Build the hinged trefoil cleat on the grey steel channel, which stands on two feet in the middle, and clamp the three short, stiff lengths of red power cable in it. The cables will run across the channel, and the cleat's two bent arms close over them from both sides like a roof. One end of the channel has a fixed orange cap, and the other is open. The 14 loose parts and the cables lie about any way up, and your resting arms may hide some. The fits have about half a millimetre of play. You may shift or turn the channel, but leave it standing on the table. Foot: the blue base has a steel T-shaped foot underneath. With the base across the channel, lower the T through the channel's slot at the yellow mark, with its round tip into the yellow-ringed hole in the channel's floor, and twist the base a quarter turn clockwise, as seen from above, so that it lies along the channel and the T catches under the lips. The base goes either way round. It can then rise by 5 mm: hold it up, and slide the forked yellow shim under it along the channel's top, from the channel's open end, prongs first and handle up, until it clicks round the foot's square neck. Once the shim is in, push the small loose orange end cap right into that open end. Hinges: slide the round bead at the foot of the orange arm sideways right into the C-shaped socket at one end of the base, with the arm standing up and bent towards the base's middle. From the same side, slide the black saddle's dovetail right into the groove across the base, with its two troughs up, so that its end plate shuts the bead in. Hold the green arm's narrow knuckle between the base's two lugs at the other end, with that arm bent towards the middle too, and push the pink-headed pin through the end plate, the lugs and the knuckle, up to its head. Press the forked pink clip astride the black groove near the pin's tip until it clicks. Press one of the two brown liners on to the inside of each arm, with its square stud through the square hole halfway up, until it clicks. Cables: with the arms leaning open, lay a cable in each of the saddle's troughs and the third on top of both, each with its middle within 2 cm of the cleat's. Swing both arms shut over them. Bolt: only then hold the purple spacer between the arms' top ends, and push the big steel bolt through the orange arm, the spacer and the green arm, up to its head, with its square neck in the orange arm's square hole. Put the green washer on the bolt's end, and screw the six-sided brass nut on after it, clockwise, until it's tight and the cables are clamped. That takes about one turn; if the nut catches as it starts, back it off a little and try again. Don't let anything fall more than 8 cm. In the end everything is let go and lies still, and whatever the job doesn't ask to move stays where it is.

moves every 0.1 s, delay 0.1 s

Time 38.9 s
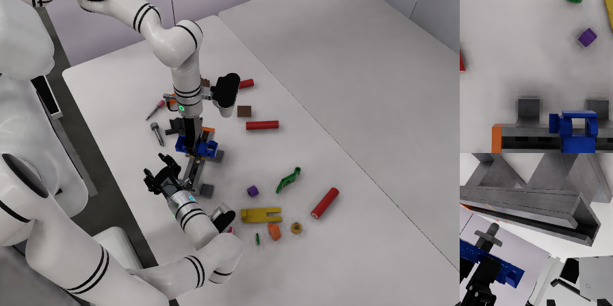C554 R454701392449524583431546444046e461650297 L479702403500600500478500402034e435607431

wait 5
L500504500
L500509500
L500511500
L500509500
L500506499
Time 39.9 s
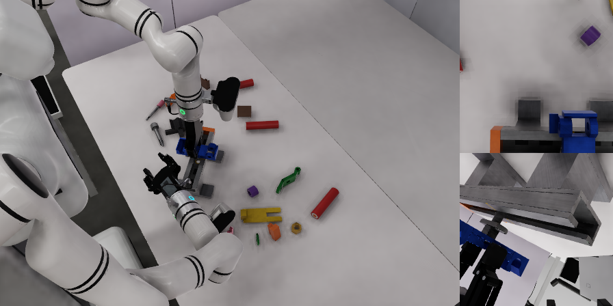C554 R454701392449524583431547444046e461650297 L479706403500600500478500402034e435609430

L499505499
L499506500
L500505500
L500504500
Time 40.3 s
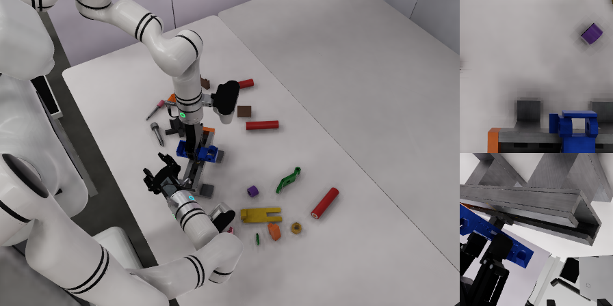C554 R454701392449524583431547444046e461650297 L479708403500600500478500402034e435610430

L500504500
L500505500
L500503499
hold
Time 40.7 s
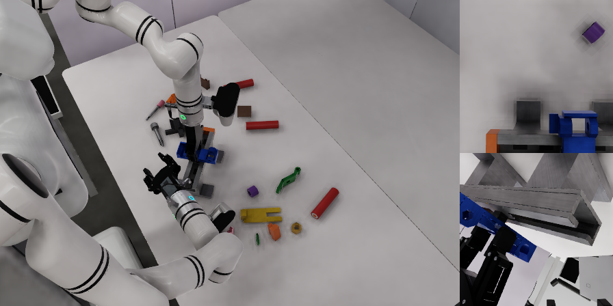C554 R454701392449524583431547444046e461650297 L479710403500600500478500402034e435611429

hold
hold
L500502500500501500490
L500504500
L500504500500507500490
